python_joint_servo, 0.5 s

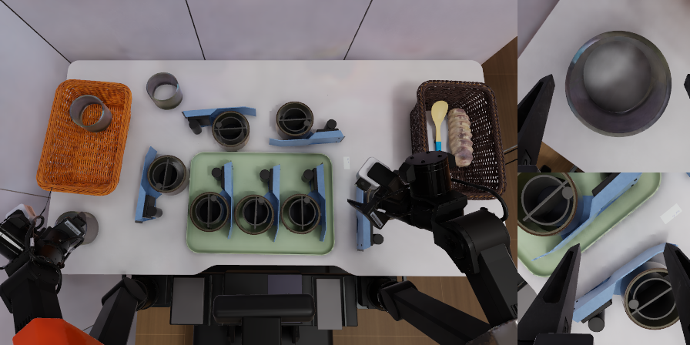R joints 19 83 -81 58 16 -28, 240 -202 187, 34 41 -85, 77 -64 0, 57. L joints 44 68 -38 27 -3 2, 165 471 81, 39 32 -87, 64 -77 0, 94. Camera 145 4 847, 20 1 -98, 1 -100 -1
right.servo_j([0.329, 1.446, -1.414, 1.017, 0.283, -0.495])
right.gripper.move(0.057)
left.servo_j([0.764, 1.192, -0.667, 0.466, -0.056, 0.035])
left.gripper.move(0.094)

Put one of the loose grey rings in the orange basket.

right.gripper.move(0.059)
left.servo_j([0.762, 1.209, -0.590, 0.387, -0.057, 0.037])
